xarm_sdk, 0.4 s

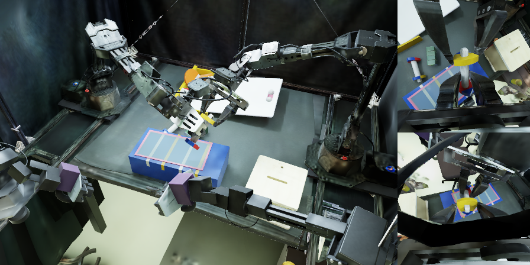R -143 -52 206, -73 34 -59, 31 94 14, 48. L -177 -35 174, 45 -38 -81, -50 -86 12, 17. Camera -799 -279 800, 68 27 -68, 37 -93 0
right.set_servo_cartesian([-142.7, -51.7, 205.6, 166.4, -52.5, 172.3])
right.set_gripper_position(658)
left.set_servo_cartesian([-177.3, -34.7, 173.5, 171.3, -35.1, -25.3])
left.set_gripper_position(225)

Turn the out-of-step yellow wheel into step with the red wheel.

right.set_servo_cartesian([-128.6, -58.7, 216.9, 166.4, -52.5, 172.3])
right.set_gripper_position(54)
left.set_servo_cartesian([-177.3, -35.1, 174.3, 171.1, -35.1, -25.4])
left.set_gripper_position(0)
